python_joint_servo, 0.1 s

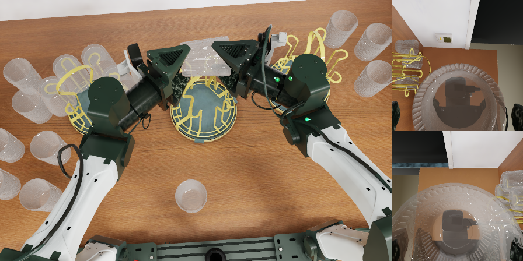R joints 16 81 50 30 -39 90, 374 -23 329, 56 83 -2, -1 -1 -100, 78. L joints -16 75 47 26 34 -89, 367 44 327, 64 -77 -3, 3 -2 100, 93. Camera 15 32 903, 34 0 -94, -6 -100 -2
right.servo_j([0.286, 1.417, 0.878, 0.518, -0.688, 1.574])
right.gripper.move(0.078)
left.servo_j([-0.286, 1.311, 0.813, 0.454, 0.592, -1.559])
left.gripper.move(0.093)

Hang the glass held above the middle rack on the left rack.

right.servo_j([0.285, 1.409, 0.879, 0.530, -0.687, 1.576])
right.gripper.move(0.037)
left.servo_j([-0.309, 1.338, 0.840, 0.494, 0.553, -1.573])
